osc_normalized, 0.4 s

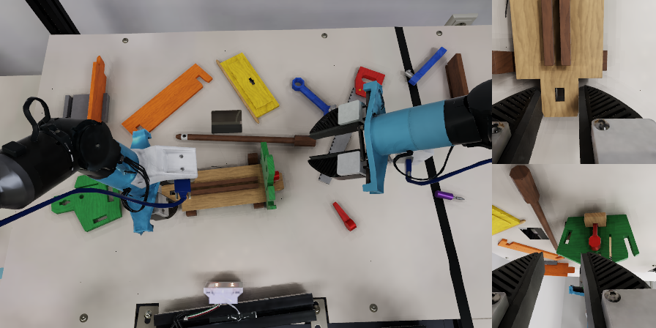R 316 -156 105, 15 69 -71, -99 13 -9, 35. L 270 100 18, 1 -25 -97, -100 -9 1, 32. Camera 105 -31 619, 34 -1 -94, -3 -100 0

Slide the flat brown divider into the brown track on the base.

[0.206, -0.268, 0.148, 0.061, -0.078, -0.441, 0.15, 0.000, 0.000, 0.000, 0.000, 0.000, 0.000, 1.00]
